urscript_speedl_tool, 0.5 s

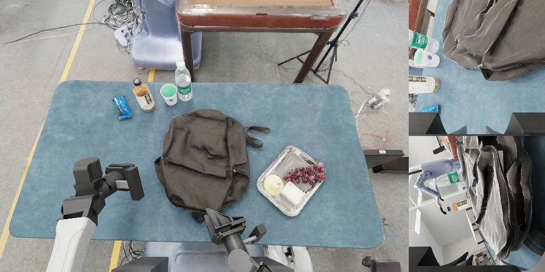R 2 764 43, -36 29 89, -12 93 -36, 48. L -274 735 195, 39 71 59, 16 58 -80, 25. Camera 885, -1 92 39, 100 1 0

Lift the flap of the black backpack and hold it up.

speedl(in_tool([0.000, 0.013, 0.007, 0.01, -0.01, 0.00]), a=5) # right
rq_move(90) # right
speedl(in_tool([0.001, -0.002, -0.001, 0.00, 0.00, 0.01]), a=5) # left
rq_move(171) # left
